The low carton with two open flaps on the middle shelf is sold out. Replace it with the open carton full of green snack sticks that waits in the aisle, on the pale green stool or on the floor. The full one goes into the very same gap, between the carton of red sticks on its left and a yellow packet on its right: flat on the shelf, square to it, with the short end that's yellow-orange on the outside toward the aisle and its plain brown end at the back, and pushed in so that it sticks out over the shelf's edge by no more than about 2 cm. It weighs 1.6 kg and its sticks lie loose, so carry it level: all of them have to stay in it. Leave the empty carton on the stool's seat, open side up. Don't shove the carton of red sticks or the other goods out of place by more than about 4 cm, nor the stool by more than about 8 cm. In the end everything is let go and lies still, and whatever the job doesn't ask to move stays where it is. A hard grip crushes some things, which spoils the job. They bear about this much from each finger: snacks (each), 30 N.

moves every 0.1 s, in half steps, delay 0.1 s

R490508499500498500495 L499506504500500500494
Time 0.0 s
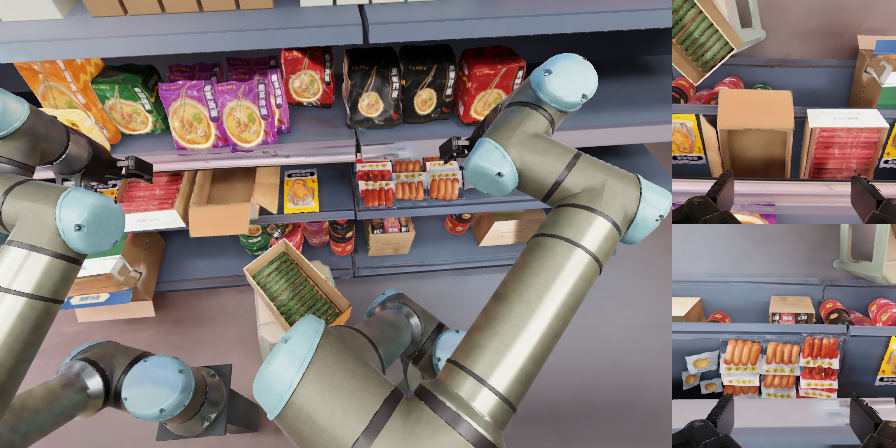C555 R569631384494589546400498491087 L388630368496589545400500492088

R480514499498498499495 L498510506502500501494
R455532492496494501490 L498524516502500501488
R437542487494492500495 L496534522504500501493
R410564480494486500490 L494550531504500501487
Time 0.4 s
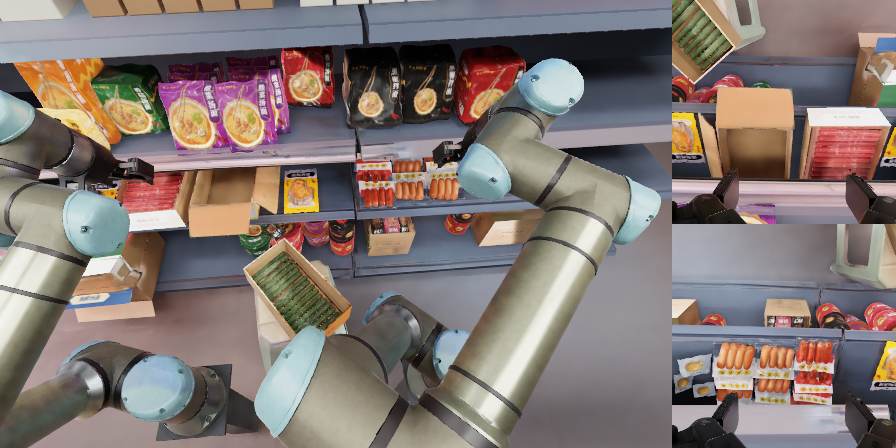C555 R564635383492590544401497489080 L387633370496589546400499491079

R395572474496484501494 L493558535504500501492
R382584469496482501489 L493564542504500501486
R381586466495482503494 L493566542506502502493
R379588464496482501489 L493568542505502503486
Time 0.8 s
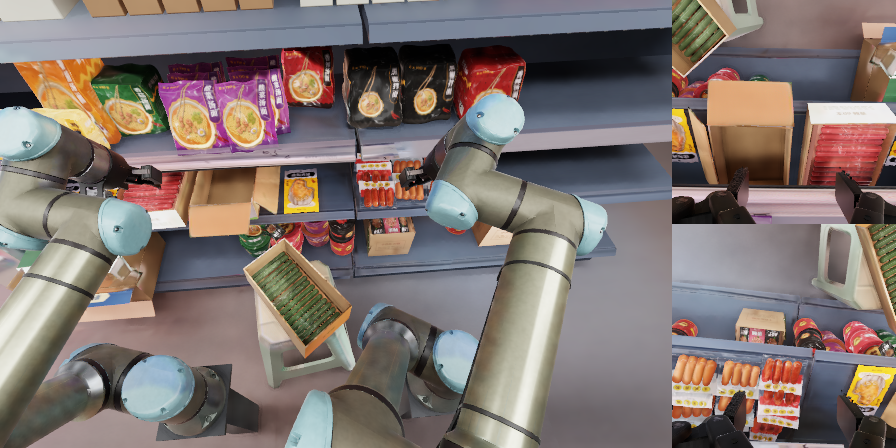C555 R545649378487591540402496479069 L386643376495587549400499492065

R380586460496482501494 L491568541505502503493
R380586454498482501489 L491568543505500503486
R383588450499482502494 L491568543506500502492
R384590444501484502489 L493568544506500502486
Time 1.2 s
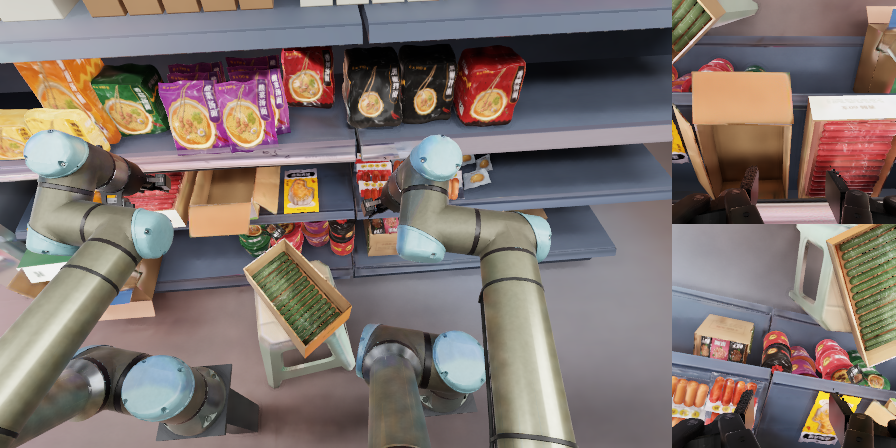C555 R523665370482592536405494468058 L384656384494585552400497492051

R387590441503484503495 L493568544506500502493
R389588433503482505490 L493568544506500502487
R392590430505482505495 L491568543506500502493
R393588426507482506490 L490568545506502502488
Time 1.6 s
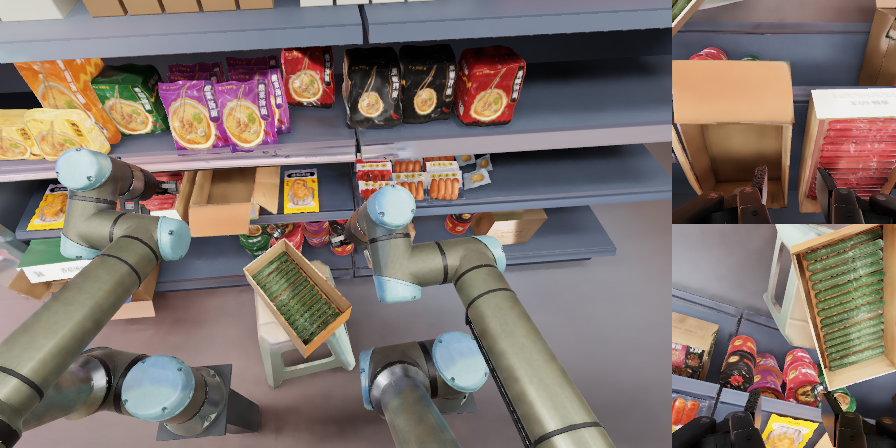C555 R500683358475590536410493456044 L383669393493583556400497492035

R396590423509482506495 L492568545506502502494
R399590419509482506500 L492568545503500503494
R400590417509482506500 L492568545503500503500
R403588420509484506500 L490566545503500503500
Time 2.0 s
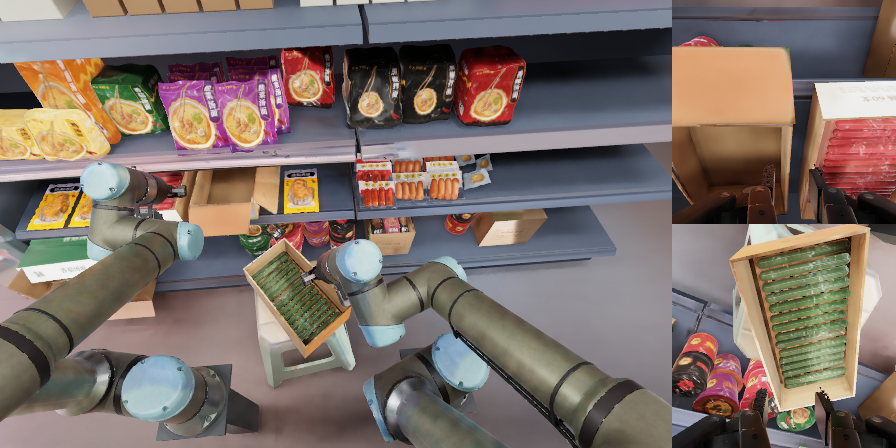C555 R483697345468587538416492447039 L382680401492581558400496493029

R405586421509484506500 L491566543506502502500
R421574431509486506500 L494556538
R434562439507488506500 L496548532
R457542458505492505500 L496530524502500501500
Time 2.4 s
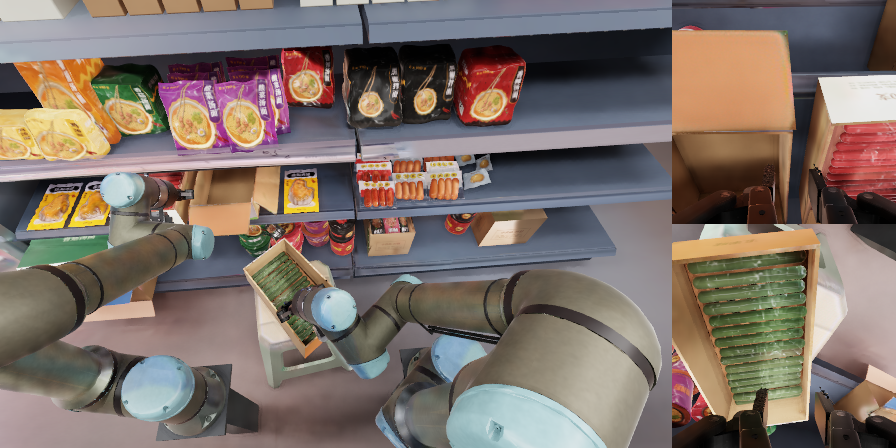C555 R467712332460583539422492439039 L380691408492579560400495493029

R469530469503494503500 L497520518
R487512488 L497506510
R495506495 L499504504
hold
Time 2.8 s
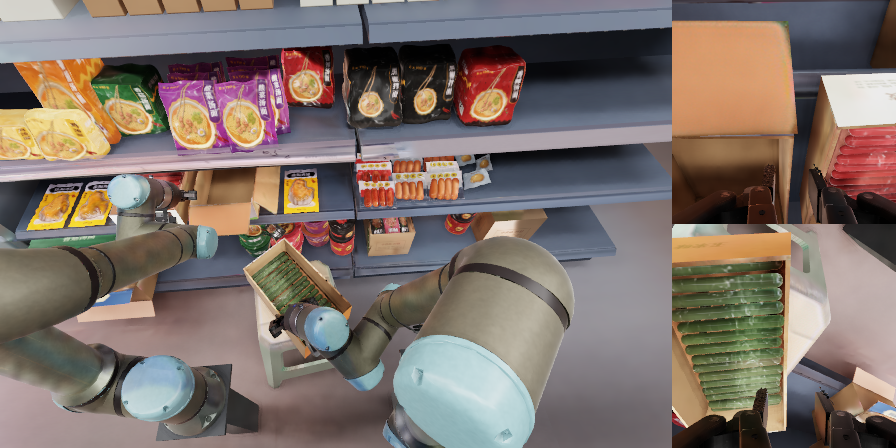C555 R462717327458582539424491436039 L380695411492579561400495493029

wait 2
R495508505 L500504506
R491518510 L499512510
R480540520 L499528520
R472554526 L496538530
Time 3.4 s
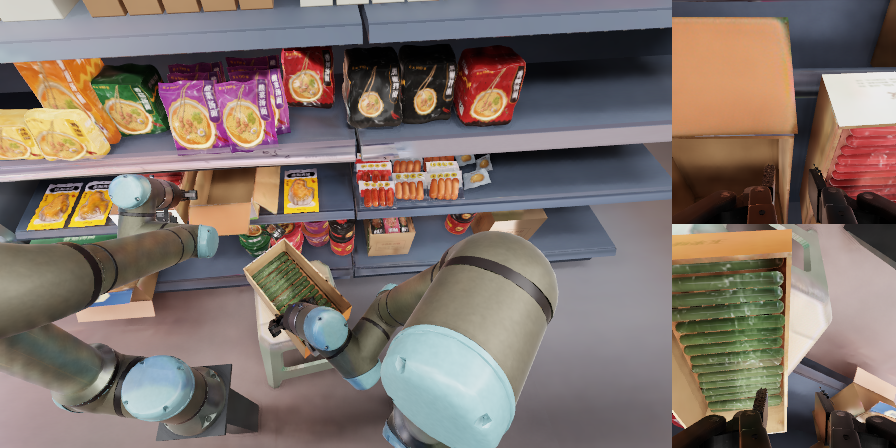C555 R461719328458581539424491436039 L380696412492579561400495493029

R464572534 L496550538
R461580537 L494552540
R461580537 L495548536
R464574534 L496542532
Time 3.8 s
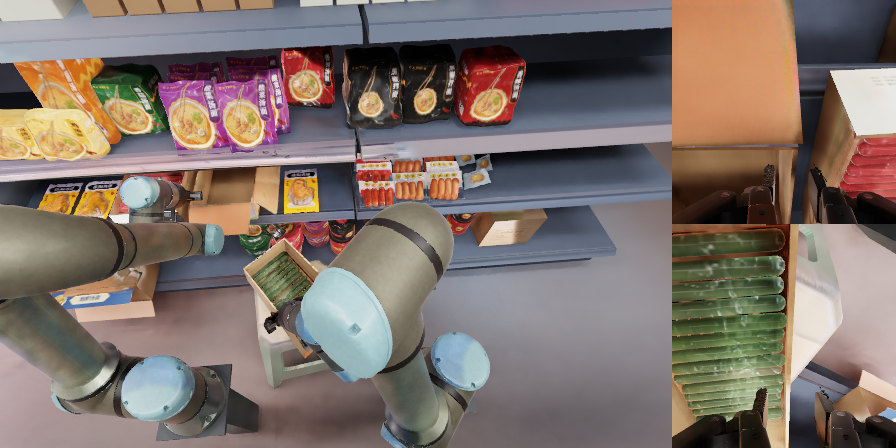C555 R454733335458581539424491436039 L379706419492579561400495493029

R469562529 L497536528
R472556526 L497534526
R478544519500500500488 L496528522500500500492
R481538516500500500488 L497526520500500500492
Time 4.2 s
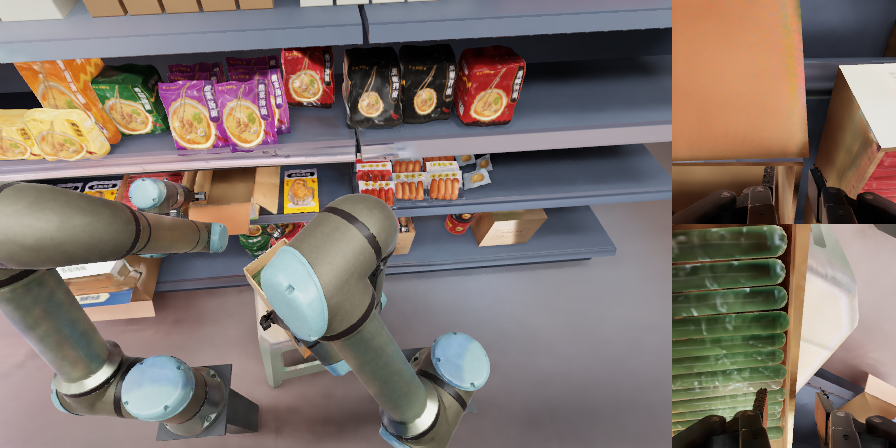C555 R449742339458581539424491436039 L378712424492579561400495493028

R487526511500500500473 L498518514500500500484
R489518510498500499484 L499512510500500500492
R495508505498500499473 L499504504501500496480
R498502501500500500487 L499500502503500490487
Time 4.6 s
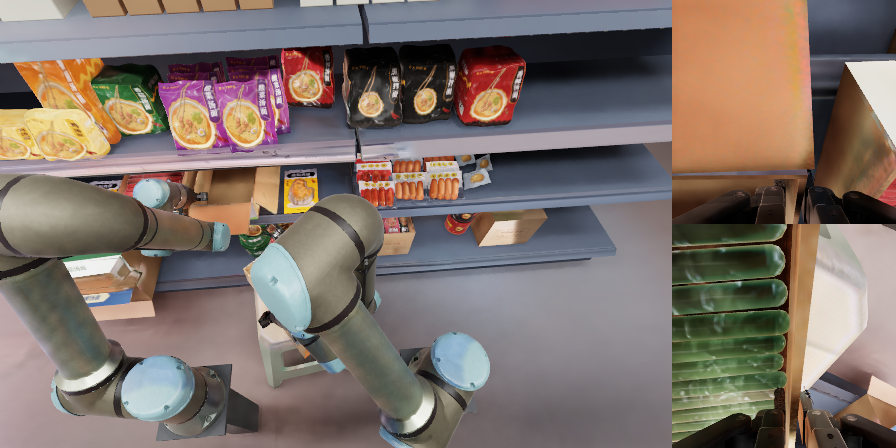C555 R447747341458582539424491436012 L378715426492579561400495493013

R500498500500500500488 L500496500501500488488
R500496500500500500493 L500494500501500488493
R500494500502500499493 L500494500500502492494
R500490500505498497493 L500492500502500494494
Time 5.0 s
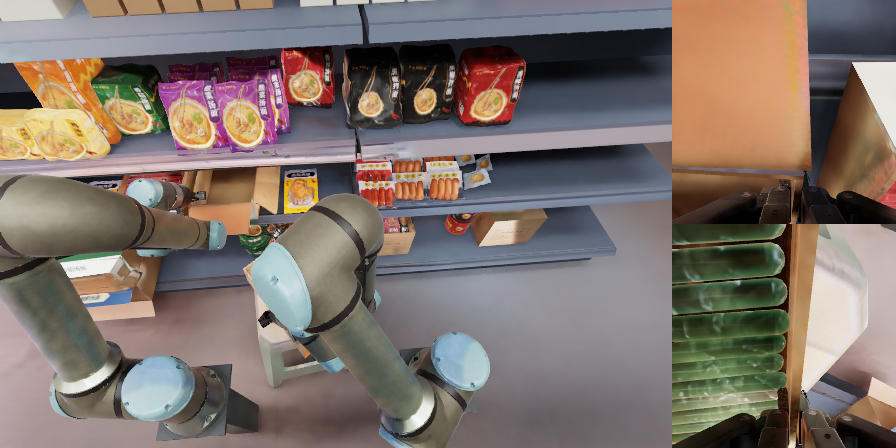C555 R447747341458582539424491436007 L378714426497579561400502493006

R498482499508496494493 L500488500502500494495
R498472501510492492492 L500484500502500492495
R496464501510494492492 L499482496502502492495
R495462505509496496491 L500480492
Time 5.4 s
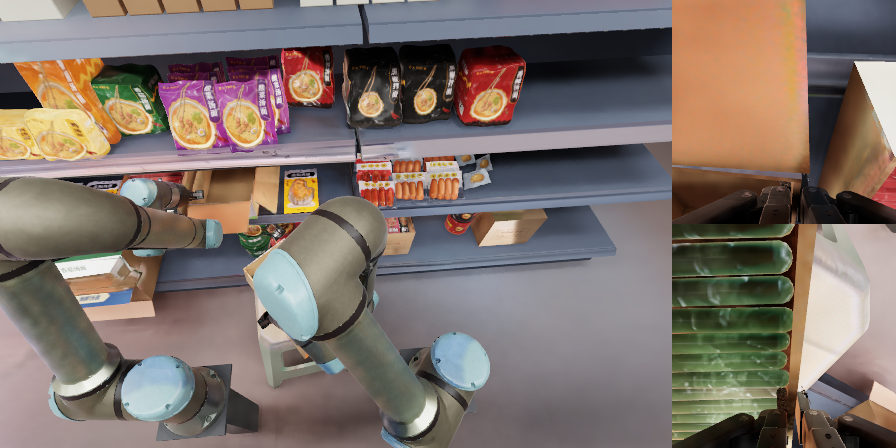C555 R447744341460582541425497433009 L378713426501578562400506494006

R495466503 L501486490
R497474505 L501492488
R497484503 L502498494
R497490503 L501498496
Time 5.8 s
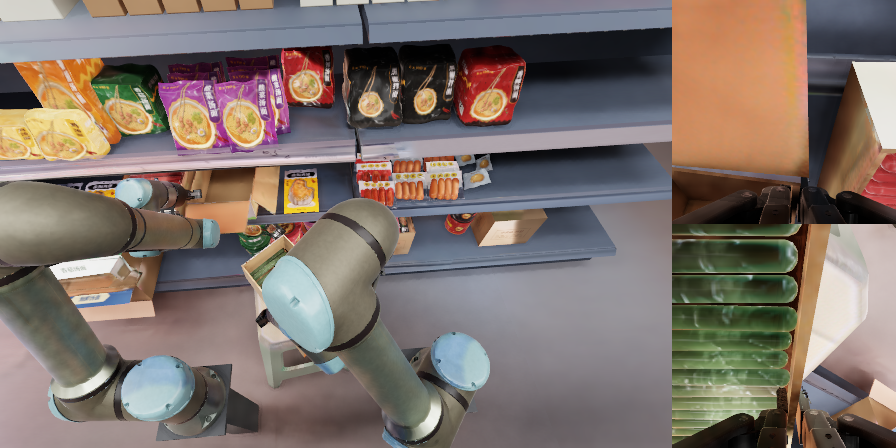C555 R447740341461582543426500433009 L378710424502578562400507494006

R497492503
R497492503
R497494503
R497494503
R497494503
R498496501
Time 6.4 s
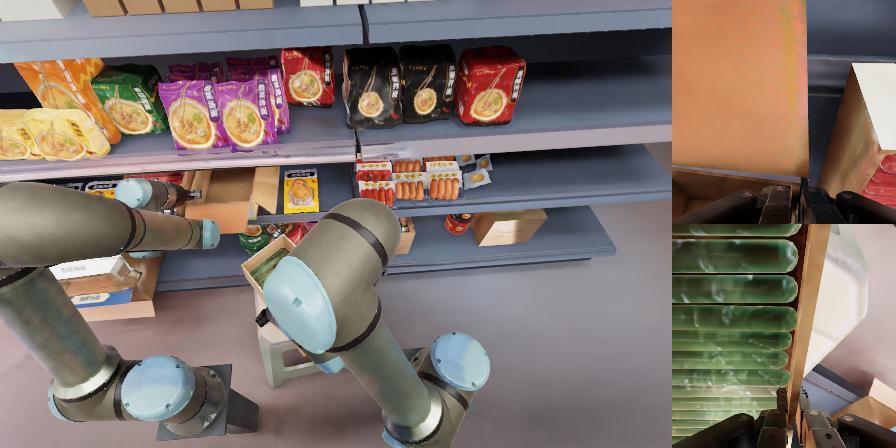C555 R447739341461581543426500433009 L378710424502578562400507494006

hold
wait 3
R500496500 L503482482
R499492498 L505464464501500498495
R497486497500504500491 L509438428
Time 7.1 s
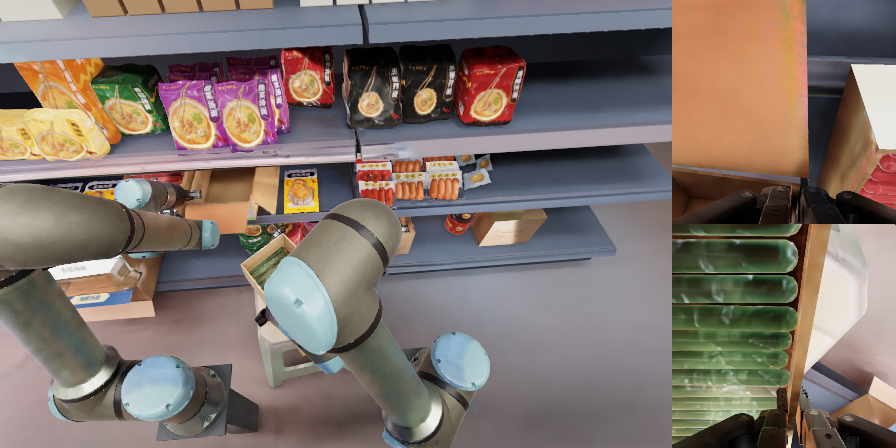C555 R446738341461581543426500433009 L378709422502578563400507494006

R497484495 L513426406502502499495
R495480497500508500491 L515420376506508500495
R495480497499508498491 L516424362507512498495
R493480496498510499491 L508440353507520498495
